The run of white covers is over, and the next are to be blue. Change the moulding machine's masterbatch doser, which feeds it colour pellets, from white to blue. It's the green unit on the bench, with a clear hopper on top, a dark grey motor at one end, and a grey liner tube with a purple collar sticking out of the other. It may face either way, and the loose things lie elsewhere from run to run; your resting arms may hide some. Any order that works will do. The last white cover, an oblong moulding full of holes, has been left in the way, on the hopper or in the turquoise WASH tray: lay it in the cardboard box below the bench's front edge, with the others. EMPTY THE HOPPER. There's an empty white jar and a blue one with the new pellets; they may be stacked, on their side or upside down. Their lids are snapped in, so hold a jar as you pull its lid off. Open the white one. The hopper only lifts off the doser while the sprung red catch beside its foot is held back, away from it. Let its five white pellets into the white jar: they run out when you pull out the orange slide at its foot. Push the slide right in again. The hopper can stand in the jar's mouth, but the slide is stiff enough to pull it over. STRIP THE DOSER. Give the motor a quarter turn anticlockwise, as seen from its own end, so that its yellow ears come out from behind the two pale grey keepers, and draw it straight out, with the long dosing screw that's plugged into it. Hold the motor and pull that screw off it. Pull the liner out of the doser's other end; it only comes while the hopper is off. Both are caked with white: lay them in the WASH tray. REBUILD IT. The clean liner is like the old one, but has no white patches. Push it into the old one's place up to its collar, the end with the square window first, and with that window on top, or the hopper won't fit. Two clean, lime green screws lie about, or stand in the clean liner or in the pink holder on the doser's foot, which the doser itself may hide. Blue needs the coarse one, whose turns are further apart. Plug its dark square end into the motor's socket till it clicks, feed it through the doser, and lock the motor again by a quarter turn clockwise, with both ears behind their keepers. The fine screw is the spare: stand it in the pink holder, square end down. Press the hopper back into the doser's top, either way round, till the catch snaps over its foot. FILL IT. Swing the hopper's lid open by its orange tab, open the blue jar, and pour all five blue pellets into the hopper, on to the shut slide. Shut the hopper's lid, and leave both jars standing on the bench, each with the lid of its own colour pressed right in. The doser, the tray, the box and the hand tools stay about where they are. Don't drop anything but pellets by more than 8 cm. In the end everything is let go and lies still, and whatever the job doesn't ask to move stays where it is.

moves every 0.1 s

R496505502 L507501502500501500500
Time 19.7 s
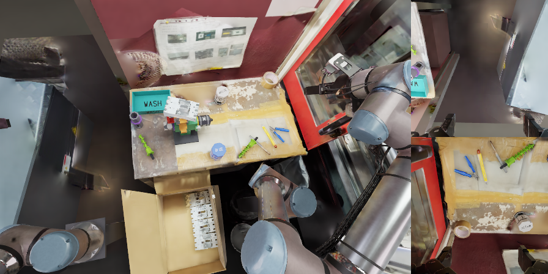C570 R612642350492587548402501481088 L360642306490587547402499481087

R492510505 L514502504499502501500
R480525512502499500500 L533503510498507502500
R470538518503498500500 L550505514496511503500
R457554526506496500500 L572507521494519505500
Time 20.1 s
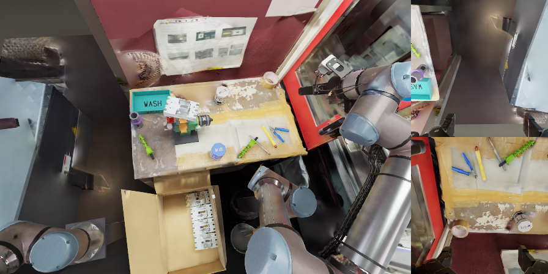C570 R608647353491587549402501481088 L367643308492588546401498486087

R446566531508494500500 L589507526492526507500
R438574535510492500500 L601508529490534508500
R433579536512491501500 L608508530489540510500
R431581537514490502500 L612508531487546511500
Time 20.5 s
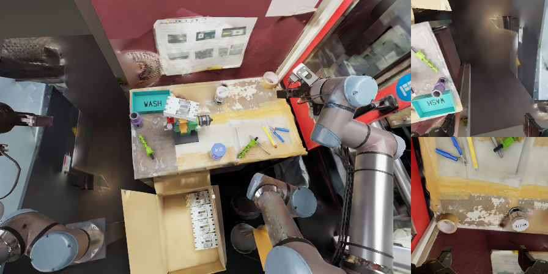C570 R597661360489583554403503476088 L386645313496591542401493507087

R430582537515489503500 L614509531487550512500
R429583537515488505500 L615509531486553512500
R429583536515487506500 L615509531486555512500
R429583536515487507500 L615510530486557512500
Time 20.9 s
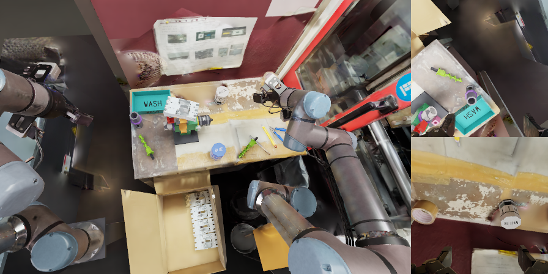C570 R579683372480575564406504466088 L417647322503595530417486553087

R430583536514487508500 L615510531486558512500
R431584536513487509500 L615511531487558511500
R432585536512487509500 L615512531487558510500
R439581534510489508500 L614513531488555509500
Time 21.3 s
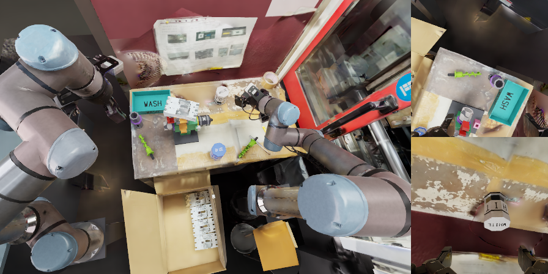C570 R562703382468565569410502457088 L444649329505598517453487587087

R446577532508491507500 L614515531488553509500
R459563526506493505500 L613518531489549508500
R471549521504495504500 L613521531490546507500
R482533514502497502500 L602527528492539506500
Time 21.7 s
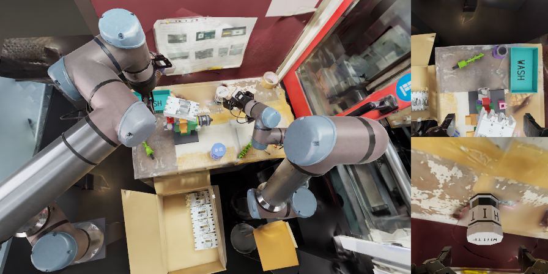C570 R552719388461560570413501451088 L471653337503600506493494600087

R490520509 L592533525493532505500
R494511505 L569534519495523503500
R497505503 L548534513496516502500
R498502501 L529525508497510501500
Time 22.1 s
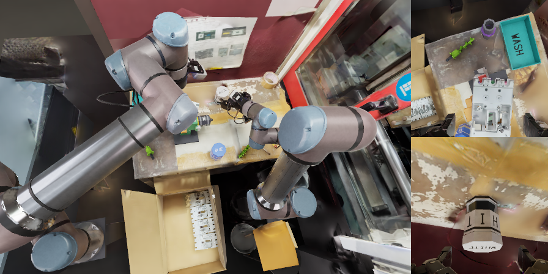C570 R550722390460559570413500450088 L488660341500600501514499599087

L517517504499506501500
L509509502499503500500
L505504501
L503502501
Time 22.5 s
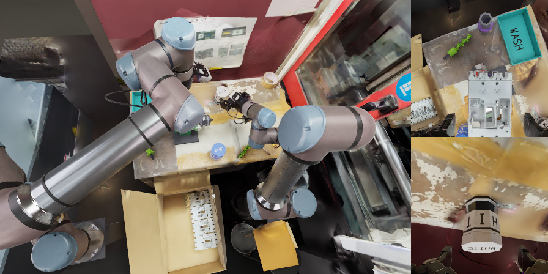C570 R550723390460559570413500450088 L492664342500600500519500598087

L502501501
hold
hold
hold
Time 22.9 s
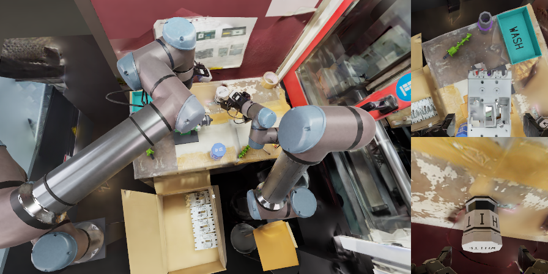C570 R550723390460559570413500450088 L493664342500600500519500598087

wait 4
R499506504 L500508501
R498511507499500500500 L501517502
R496519511498500499500 L501531502
R495524515 L501543502
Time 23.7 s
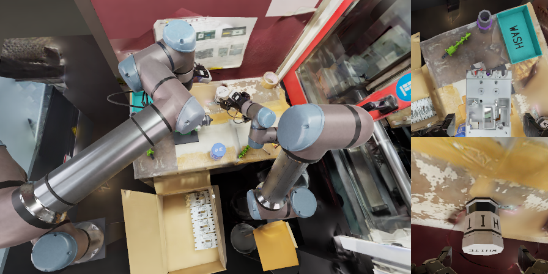C570 R549725391460560570413500450088 L493667343501600500519500598087

R491533519 L501543501
R489540522498501499500 L500540501
R488541522 L500528500
R488541521 L500519500
